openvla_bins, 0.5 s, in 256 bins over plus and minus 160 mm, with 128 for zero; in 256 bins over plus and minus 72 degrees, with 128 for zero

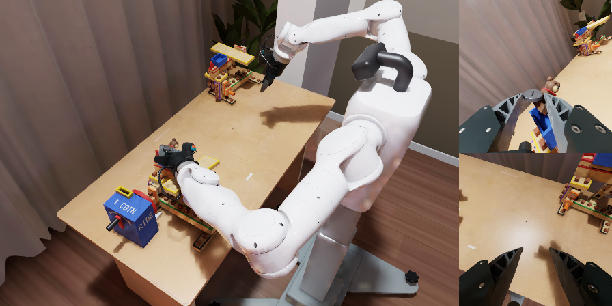R 140 -275 1434, -36 58 73, 25 -69 68, 48. L -208 -10 1132, -51 -44 74, 78 13 62, 35. Camera 1036, 0 -70 -71

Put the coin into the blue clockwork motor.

128 128 128 128 128 128 153 96 124 86 91 138 133 0
